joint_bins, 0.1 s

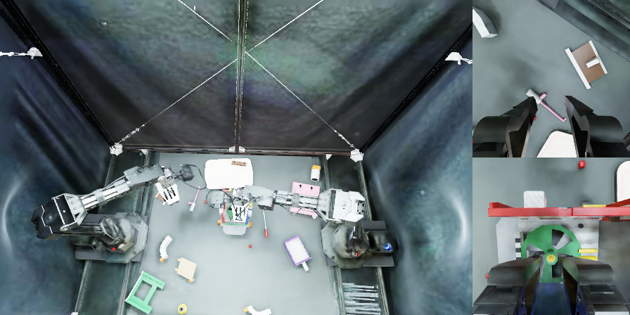R joints -15 20 -1 3 60 -13, 110 -5 106, 0 17 -98, 100 -4 0, 15. L joints 35 -18 31 0 75 4, 147 269 170, 0 0 -100, 86 50 0, 30. Camera -212 12 1254, 44 -1 -90, 2 -100 2

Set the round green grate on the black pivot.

128 128 128 128 128 128 0 128 128 128 128 128 128 123
